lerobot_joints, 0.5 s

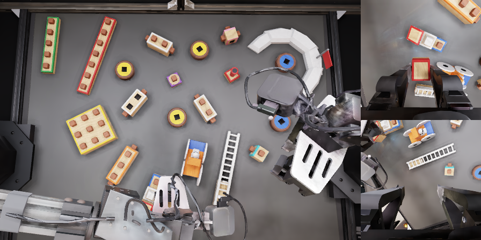R joints -10 -19 19 13 77 26, 2 -171 256, -20 28 -94, 76 -56 -32, 50. L joints -12 25 -8 0 73 -15, -98 24 108, 0 0 -100, 100 2 0, 31. Camera 3 0 712, 14 0 -99, 0 -100 0
{"right_j1.pos": -10.3, "right_j2.pos": -18.8, "right_j3.pos": 19.3, "right_j4.pos": 13.1, "right_j5.pos": 77.2, "right_j6.pos": 25.7, "right_grip.pos": 88, "left_j1.pos": -12.0, "left_j2.pos": 25.3, "left_j3.pos": -8.1, "left_j4.pos": 0.1, "left_j5.pos": 73.4, "left_j6.pos": -15.1, "left_grip.pos": 54}

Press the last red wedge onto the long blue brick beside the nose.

{"right_j1.pos": -10.3, "right_j2.pos": -18.8, "right_j3.pos": 19.3, "right_j4.pos": 13.1, "right_j5.pos": 77.2, "right_j6.pos": 25.7, "right_grip.pos": 89, "left_j1.pos": -11.0, "left_j2.pos": 21.9, "left_j3.pos": -4.6, "left_j4.pos": 0.5, "left_j5.pos": 74.1, "left_j6.pos": 22.8, "left_grip.pos": 0}
